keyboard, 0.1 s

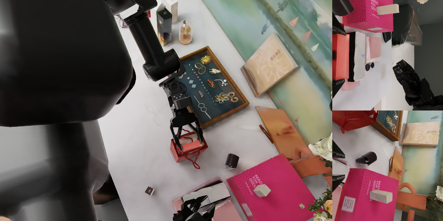R 125 732 -10, 65 53 55, 64 0 -77, 25. L 88 769 182, 31 34 -89, -94 -1 -33, 64. Camera 936, 0 93 38, 100 0 0

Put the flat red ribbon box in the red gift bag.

L> z12
